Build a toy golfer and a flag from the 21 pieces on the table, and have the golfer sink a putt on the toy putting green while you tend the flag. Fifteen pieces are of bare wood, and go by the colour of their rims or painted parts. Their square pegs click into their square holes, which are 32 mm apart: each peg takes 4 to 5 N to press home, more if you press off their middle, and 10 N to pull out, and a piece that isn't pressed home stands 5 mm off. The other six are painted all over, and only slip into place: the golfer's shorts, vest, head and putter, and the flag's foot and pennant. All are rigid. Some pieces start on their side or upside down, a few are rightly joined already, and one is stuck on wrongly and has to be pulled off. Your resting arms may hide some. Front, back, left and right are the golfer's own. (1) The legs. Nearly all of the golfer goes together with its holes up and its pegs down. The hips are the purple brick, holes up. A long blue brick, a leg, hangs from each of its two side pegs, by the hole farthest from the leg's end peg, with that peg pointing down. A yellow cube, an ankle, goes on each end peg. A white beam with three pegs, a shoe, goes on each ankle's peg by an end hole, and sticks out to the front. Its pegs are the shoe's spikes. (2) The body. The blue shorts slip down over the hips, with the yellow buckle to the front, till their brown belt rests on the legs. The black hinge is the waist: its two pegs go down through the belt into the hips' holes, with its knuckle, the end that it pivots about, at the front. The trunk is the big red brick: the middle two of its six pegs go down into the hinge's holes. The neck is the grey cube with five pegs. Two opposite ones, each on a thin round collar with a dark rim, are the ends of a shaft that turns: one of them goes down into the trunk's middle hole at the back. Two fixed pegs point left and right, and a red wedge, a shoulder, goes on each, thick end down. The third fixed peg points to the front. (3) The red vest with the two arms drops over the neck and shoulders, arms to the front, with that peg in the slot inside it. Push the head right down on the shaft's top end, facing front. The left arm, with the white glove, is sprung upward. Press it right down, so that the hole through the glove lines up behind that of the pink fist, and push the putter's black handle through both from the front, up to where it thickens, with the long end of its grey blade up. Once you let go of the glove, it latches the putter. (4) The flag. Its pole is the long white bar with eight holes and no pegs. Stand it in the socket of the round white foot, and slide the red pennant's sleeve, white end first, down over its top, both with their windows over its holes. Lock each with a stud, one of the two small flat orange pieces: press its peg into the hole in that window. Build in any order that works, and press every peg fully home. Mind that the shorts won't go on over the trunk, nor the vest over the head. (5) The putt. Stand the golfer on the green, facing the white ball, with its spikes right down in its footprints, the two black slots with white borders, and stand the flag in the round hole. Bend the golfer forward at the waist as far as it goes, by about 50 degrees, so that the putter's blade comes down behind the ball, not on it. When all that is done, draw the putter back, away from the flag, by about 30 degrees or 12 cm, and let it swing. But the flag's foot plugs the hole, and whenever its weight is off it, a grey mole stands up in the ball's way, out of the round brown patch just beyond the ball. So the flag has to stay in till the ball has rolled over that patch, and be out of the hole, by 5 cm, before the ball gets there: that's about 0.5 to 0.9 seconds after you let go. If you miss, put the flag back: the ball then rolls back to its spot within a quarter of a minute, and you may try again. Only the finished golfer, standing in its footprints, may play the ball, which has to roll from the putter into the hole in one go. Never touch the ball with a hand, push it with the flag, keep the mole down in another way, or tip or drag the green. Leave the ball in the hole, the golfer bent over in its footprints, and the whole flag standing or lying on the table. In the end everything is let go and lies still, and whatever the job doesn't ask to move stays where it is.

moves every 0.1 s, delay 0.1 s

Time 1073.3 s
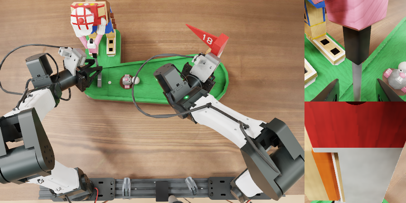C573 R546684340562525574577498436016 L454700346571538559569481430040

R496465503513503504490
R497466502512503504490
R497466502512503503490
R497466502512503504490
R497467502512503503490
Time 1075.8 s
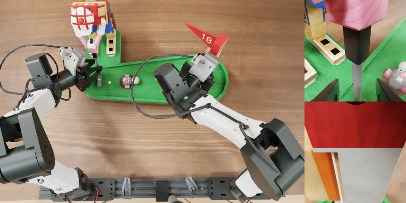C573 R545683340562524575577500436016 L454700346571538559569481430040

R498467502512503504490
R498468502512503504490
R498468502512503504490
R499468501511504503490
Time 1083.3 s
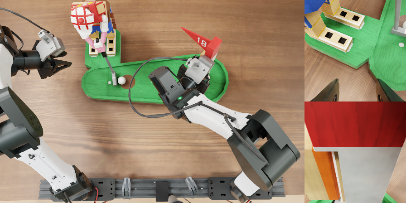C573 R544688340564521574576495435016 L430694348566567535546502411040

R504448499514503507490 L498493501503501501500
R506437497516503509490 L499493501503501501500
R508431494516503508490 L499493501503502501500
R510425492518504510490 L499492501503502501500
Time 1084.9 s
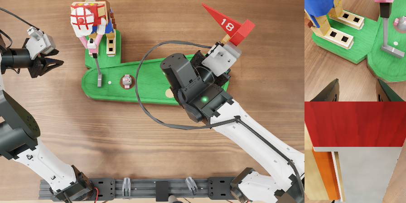C573 R548653335561519577576514436016 L425687346566567535547501412040

R508437494511504504490 L492478497503502501500
R507441495512504506490 L493483500504502501500
R508452495512504506490 L496490503505502502500
R508462494512504505490 L500497502503502501500
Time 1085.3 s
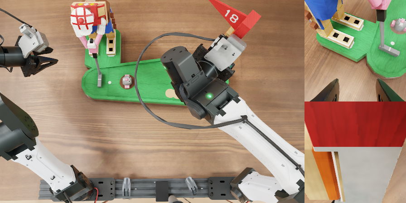C573 R548646335561519577576512436016 L423682345565567536546502411040

R508465494512504505490 L502498502
R508466494511504505490 L502498502
R509467493511504505490 L502497502
R508466493511504505490 L502497502
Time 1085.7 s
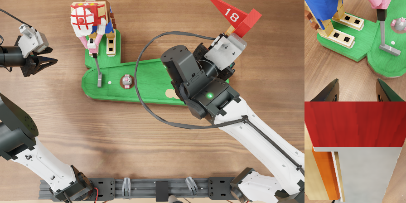C573 R548646335561519577576513436016 L423682345565567536546502411040

R508466493511504505490 L502497502
R508466494511504505490 L502497502
R508466494511504505490 L502497502
R508466494511504505490 L502497502
R508466494511504505490 L502498501
R508466494511504505490 L502498501
R508466493511504505490 L501499501
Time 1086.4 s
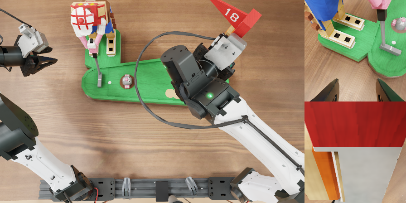C573 R548646335561519577576513436016 L423682345565567536546504411040

R508466493511504505490
R508466494511504505490 L501499501
R508466494511504505490
R508466494511504505490
R508466494511504505490
R508466494511504505490
R508466494511504505490
R508469494510504505490
R507476494508503504490
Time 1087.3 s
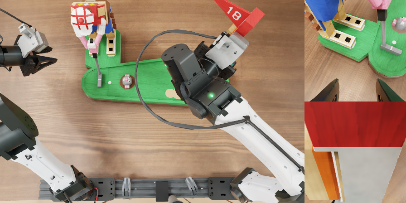C573 R549641335562516577575518436016 L423682345565567536545504411040

R505486496505502502490
R502495498503502501490
R501497500
R501497500
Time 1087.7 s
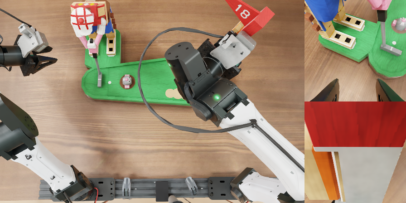C573 R550638334563514576573520435016 L423682345565566536545504411040

R500498500
R500498500
R510508502500500501490
R521518504499499500490
R528532508494497496490
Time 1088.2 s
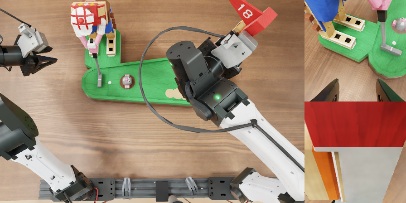C573 R553638335564512575571529435016 L423682345565566536545504411040

R525542511488494492490
R512537511487492491490
R508539513486490491490
R511539515488489493490
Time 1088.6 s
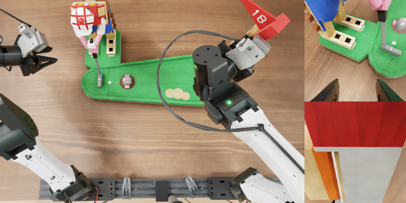C573 R561646337565513575571522434016 L423682345565566536545504411040

R513538515489490494490
R511542515488489494490
R509544517488488494490
R510549518487488494490
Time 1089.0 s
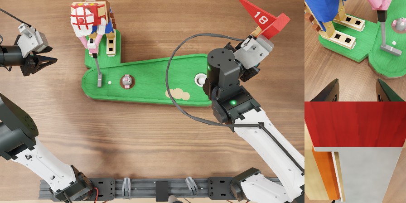C573 R568654341563515576575515435016 L423682345565566536545504411040

R505543516488489494490
R505547516488488494490
R508548517489488495490
R509547515488489495490
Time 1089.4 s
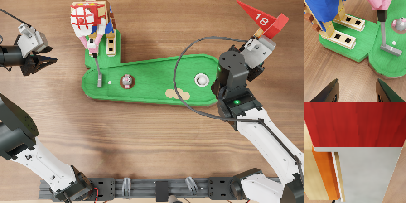C573 R574663344560516578578509438016 L423682345565566536545504411040

R505549514488489496490
R501545513491489497490
R499538510493490498490
R496538506493491498490
